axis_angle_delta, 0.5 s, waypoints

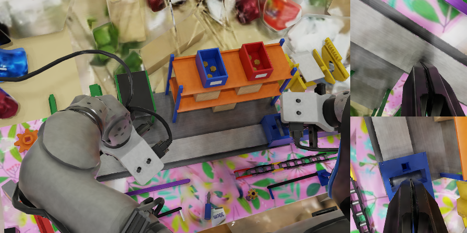R 257 -165 53, 32 34 -88, 93 -28 23, 0. L 279 144 26, -1 -11 -99, -45 89 -10, 0. Camera 20 194 715, 40 -21 -89, -28 -95 10

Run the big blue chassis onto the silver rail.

right position: 0.0 0.2 -1.0; rotation: 0.34 0.31 0.89 0.4
